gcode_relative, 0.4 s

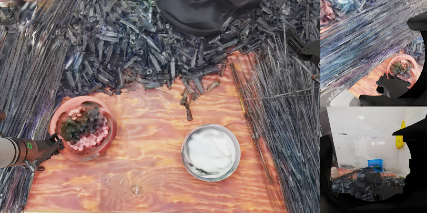R 516 -314 250, 92 27 -29, 28 -96 -2, 62. L 281 259 46, 19 -19 -96, 68 -68 26, 11. Camera 159 -5 908, 27 1 -96, 2 -100 0

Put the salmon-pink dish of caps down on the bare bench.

T2 G91 G1 X-0.8 Y-0.7 Z4.2 A0.0 B0.0 C0.0 S0.0
